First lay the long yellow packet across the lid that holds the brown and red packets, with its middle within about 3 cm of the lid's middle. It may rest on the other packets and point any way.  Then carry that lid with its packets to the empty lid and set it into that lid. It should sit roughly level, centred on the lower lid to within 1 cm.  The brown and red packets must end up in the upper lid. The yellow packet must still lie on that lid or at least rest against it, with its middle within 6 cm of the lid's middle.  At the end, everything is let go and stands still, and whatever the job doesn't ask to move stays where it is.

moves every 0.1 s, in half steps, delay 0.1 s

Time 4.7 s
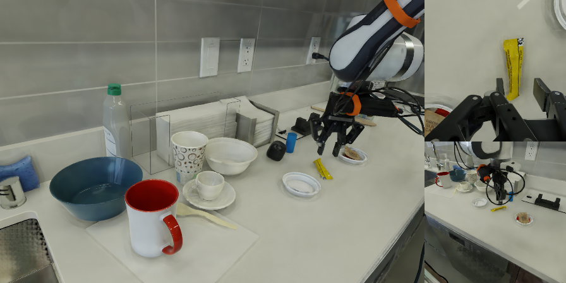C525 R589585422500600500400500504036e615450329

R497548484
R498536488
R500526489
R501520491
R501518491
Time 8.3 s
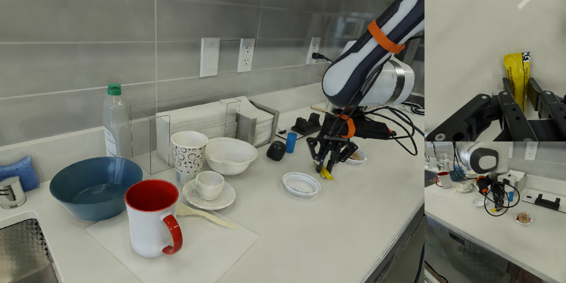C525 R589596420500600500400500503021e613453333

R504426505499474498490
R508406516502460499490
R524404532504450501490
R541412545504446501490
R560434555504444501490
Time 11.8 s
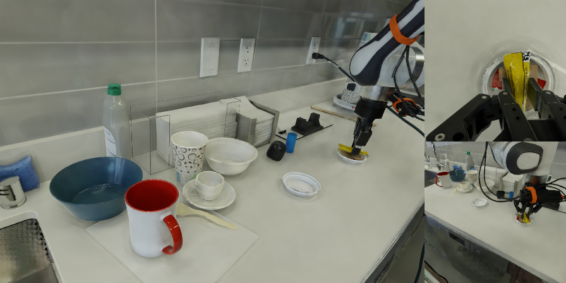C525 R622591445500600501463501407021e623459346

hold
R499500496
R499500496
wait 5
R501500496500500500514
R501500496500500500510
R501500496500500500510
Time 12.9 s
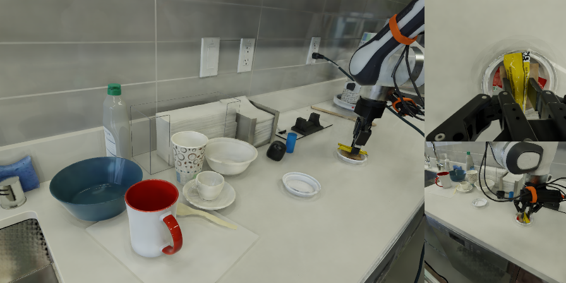C525 R622591445500600501463501407028e623459346

hold
hold
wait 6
R499476498
R499458498
R492448484
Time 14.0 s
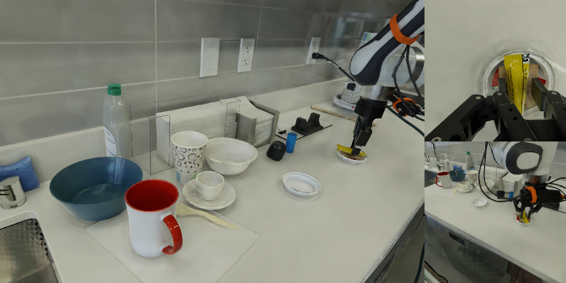C525 R622589445500600502463502407031e623458345

R486448465
R478466442495500498491
R471484430495500498491
R479494440494502496492
R487514456496502495500
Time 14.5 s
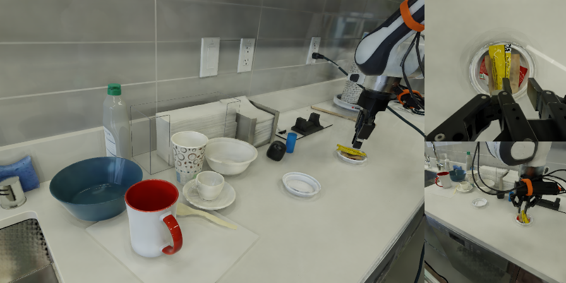C525 R618583438498600501464500407022e624454339

R495526474498502494500
R499534485500502494500
R501530491500502494500
R500530500500502494500
R499528504
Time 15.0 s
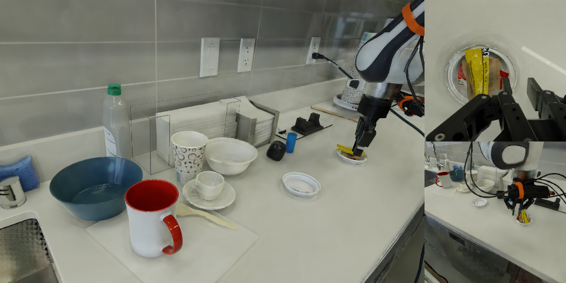C525 R617587434498600500465500406022e623453337

R501528508
R501530508
R501530508
R499530509
R499524509
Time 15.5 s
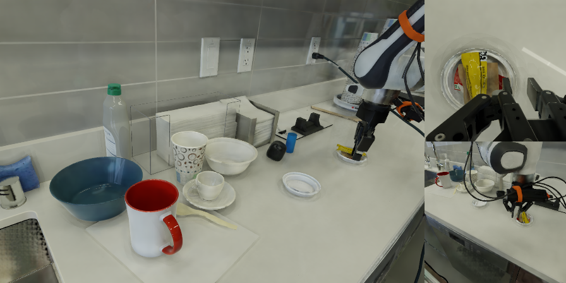C525 R617591433499600501465500406022e623454339

R500518511
R500514511
R500510511
R500510511
R500510511
R499508509
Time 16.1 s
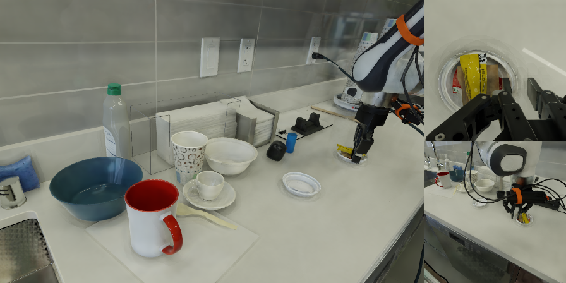C525 R617592433499600501464500407022e623455340

R500506511
R501504508
R502500506
R503500503
R504498501
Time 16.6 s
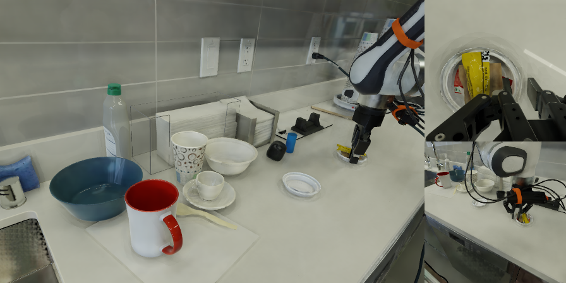C525 R617593435501600501464501407022e622456341

R504498499
R503498497
R503498497
hold
hold
R499498496
R499498496
R499498496
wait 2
R501498496498500501478
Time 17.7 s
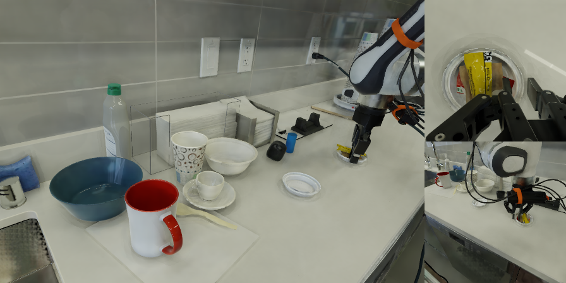C525 R617593435501600501464501407022e622456341

R501498496498500501478
R499498498501500502481
R500498500501500502490
R500498500501500502490
R500498500501500502490
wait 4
R497478499
R497456497
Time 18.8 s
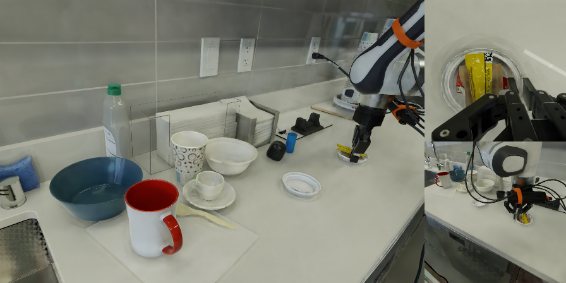C525 R617593435501600501463501407009e622455340

R471440478500504500491
R446432460500506500491
R425450443499510498491
R415470432499512498491
R422488434499512496491
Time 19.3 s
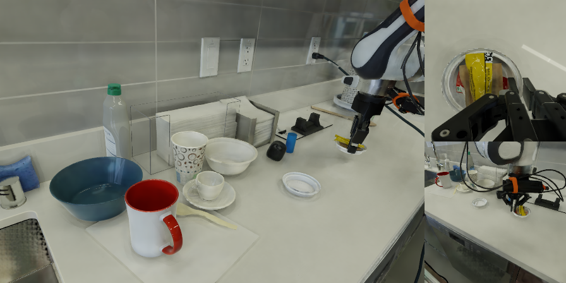C525 R608583430499600501461500408009e622451334

R424498435499514496491
R428502438501514496491
R430502444502514495491
R428500445503514497491
R425500448505514496491
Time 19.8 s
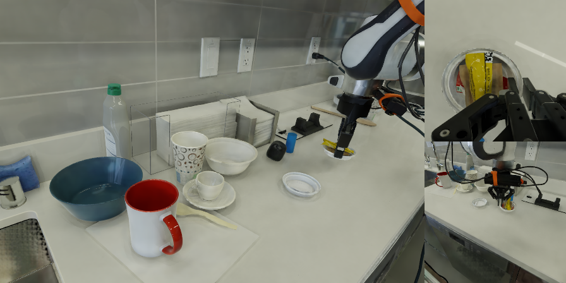C525 R594583419499600498454498411009e620448327

R428500451505514496491
R426500452505514496491
R423500450506514498491
R428500453506514498491
R429500455506514498491
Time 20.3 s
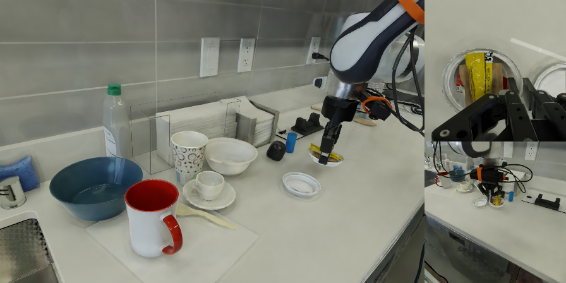C525 R579583409499600497448497415009e618447323

R436500457508514497491
R443502463508512497491
R451502468506510498491
R466502480506508498491
R472502486506506498491
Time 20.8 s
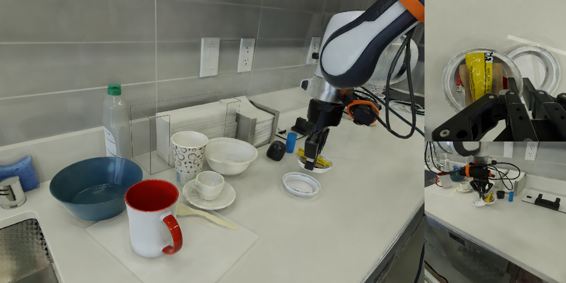C525 R569583401499600498443498418009e616446321

R477502489506506498491
R477502489506504498491
R477504489506504498491
R478504491506504498491
R478504491506504498491
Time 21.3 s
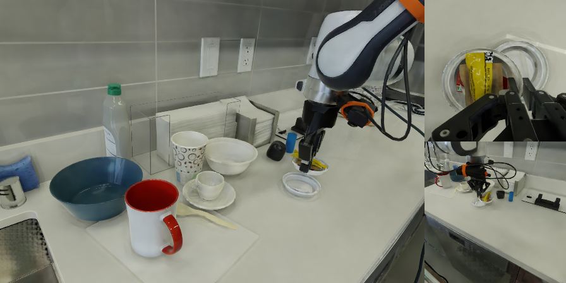C525 R565583399500600498442498419009e616446320

R478504493506502498491
R481504494506502498491
R487504498506502498491
R492504501506502498491
R494504502506502498491
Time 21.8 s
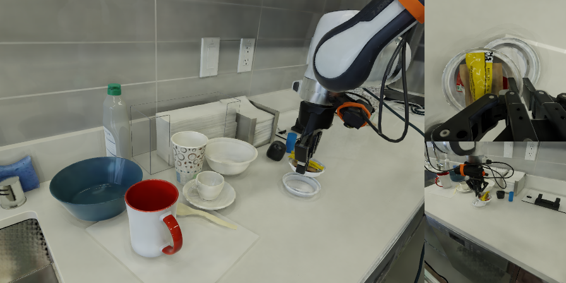C525 R563583397500600497441498419009e615446320

R494504502506502498491
R494504500
R494502500
hold
hold
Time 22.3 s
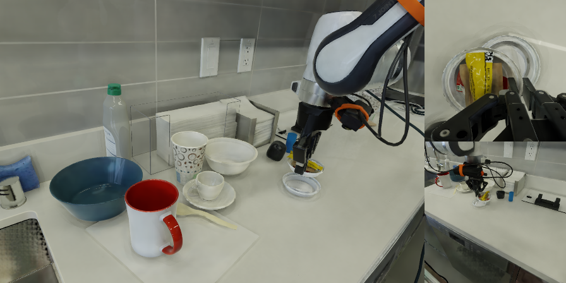C525 R562583397501600500441500419009e615446320

hold
hold
R495502487502500499491
R491504474504500499491
R490504472
R489504468503500497491
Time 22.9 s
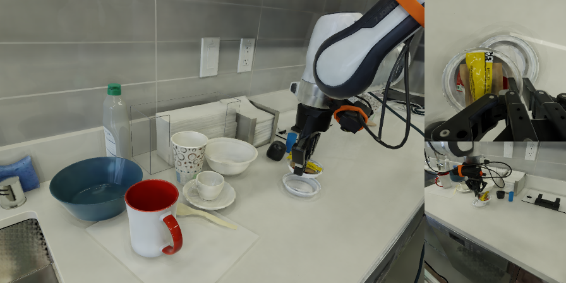C525 R561585395501600501441502419009e615446319

R491502469
R492500471504500499491
R496500476
R499504484
R500508489
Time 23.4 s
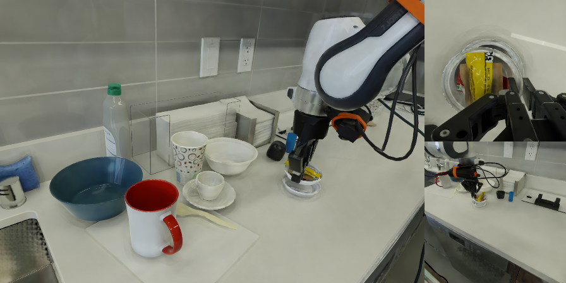C525 R559586391502600503441504419009e614446318

R502512493
R500514494
R500514494
R499512496
R497510499
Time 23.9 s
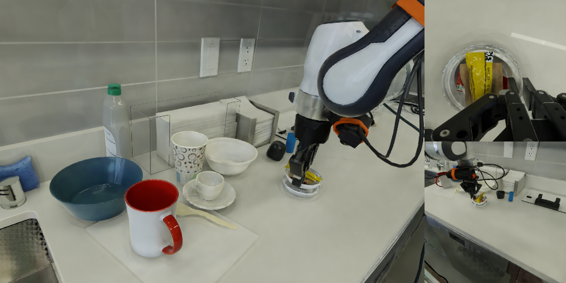C525 R560588390502600503441504420009e614446318

R498508501
R496506501
R498506501
R498506501
R498504501
R499504503
hold
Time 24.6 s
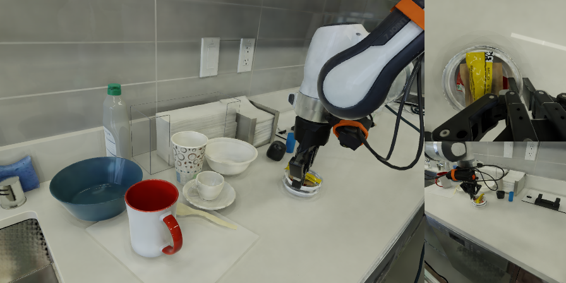C525 R560588389502600503441504419009e614446318

hold
R497498503
R497498503
R497498503
hold
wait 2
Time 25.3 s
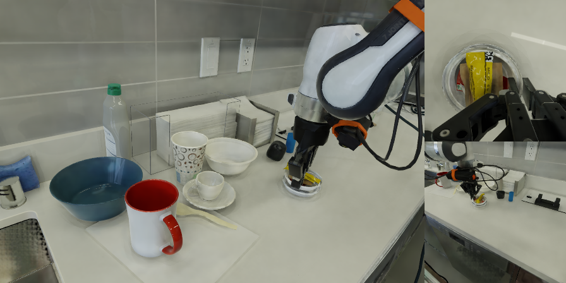C525 R559588390502600503441504420009e613446319

R501506497
R503512497
R503514497
R501516497
R501516497
R500512500
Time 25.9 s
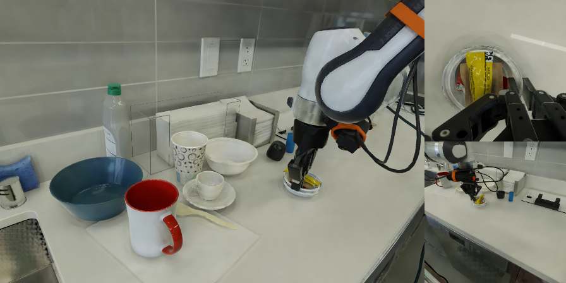C525 R560590390503600503441504420009e613447319

R502508499
R502508499
R502508499
R502508499
R502508499
R501508497
R503508497
R503506497
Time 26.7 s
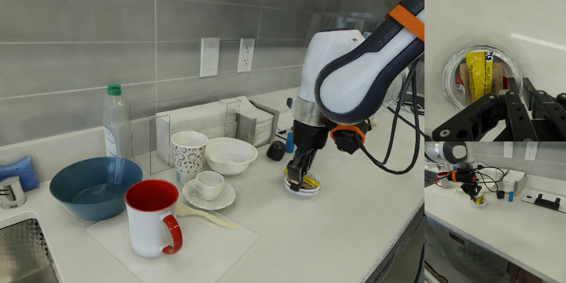C525 R559591390502600503441504420009e612447320

R503506497
R503506497
R503506497
R505506496
R505506496499500498514
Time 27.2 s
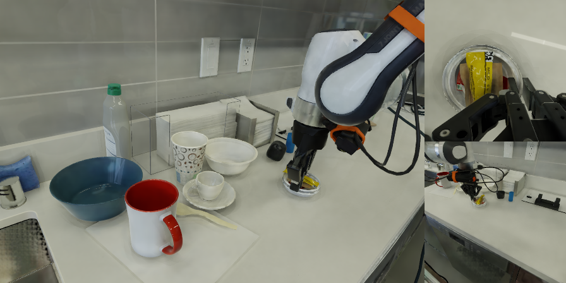C525 R559591390502600504441504419009e612447320

R505506496499500498512
R503504497499500498512
hold
R498490501
R498490501
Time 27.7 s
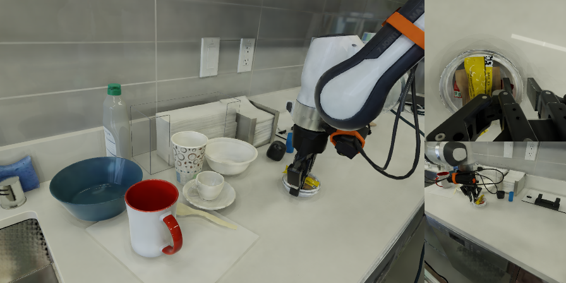C525 R560593389503600503441504419021e612447321

R498490501
R501490502
R501490502
R501490502
R501492502
R502472499
R504454499
R504422499499500498512
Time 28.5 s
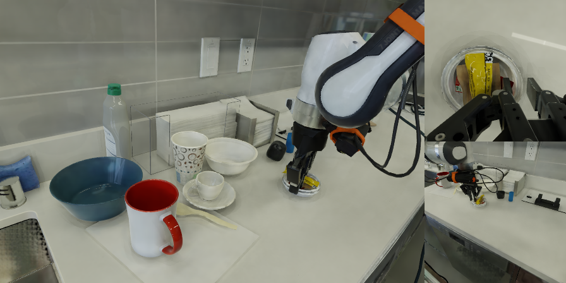C525 R559590390503600504441504419021e614446318

R503396497500500500512
R503386497500500500535
R504386494498500501526
R506424492498500501524
R504460492498500501515
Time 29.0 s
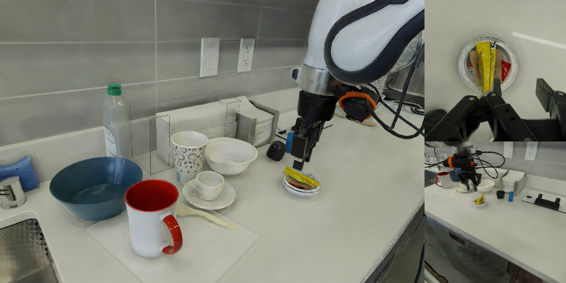C525 R559571390503600505440505420051e620443310

R502490493498500501506
R502506493
R502510493
R502510493
R500508494
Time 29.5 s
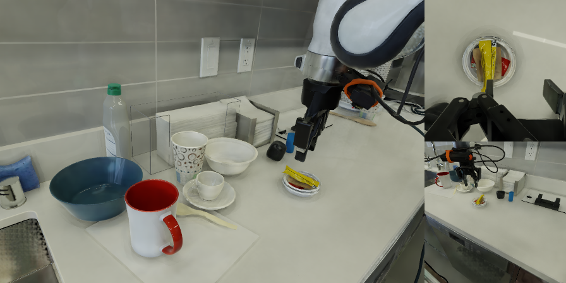C525 R560569390503600505440505420058e622442307

R499506496
R497504499
R497502499
hold
hold
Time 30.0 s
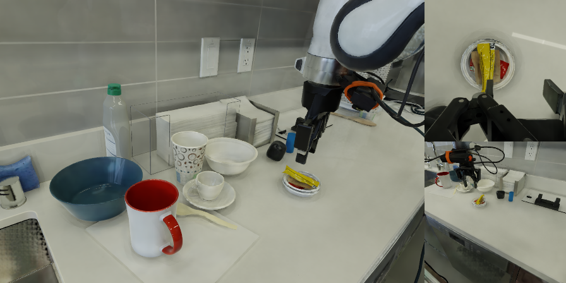C525 R560570389503600504440505420058e622442307

hold
hold
hold
hold
hold
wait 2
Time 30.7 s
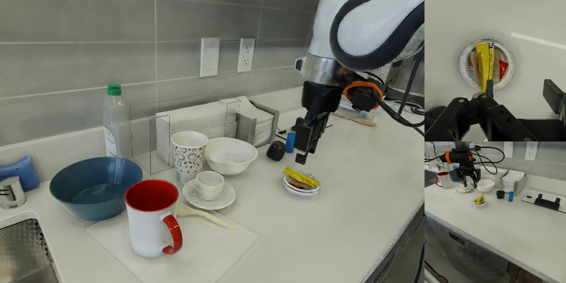C525 R560570389503600504440505420058e622442307

hold
hold
hold
hold
hold
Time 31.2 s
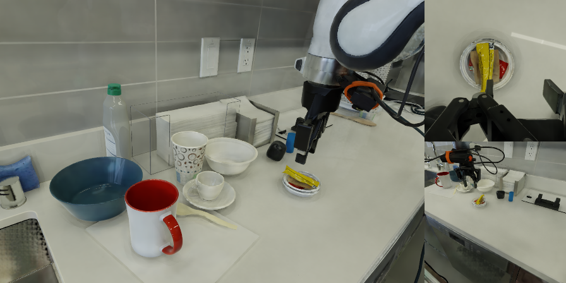C525 R560570389503600504440505420058e622442307

hold
hold
hold
hold
hold
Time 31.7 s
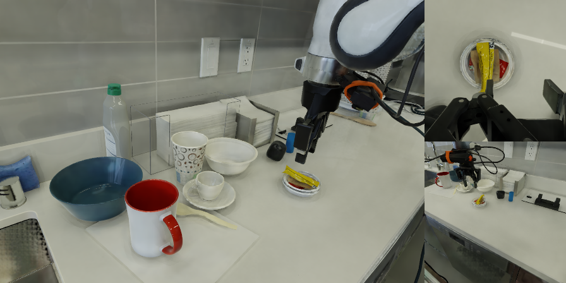C525 R560569389502600504440505420058e622442307

done
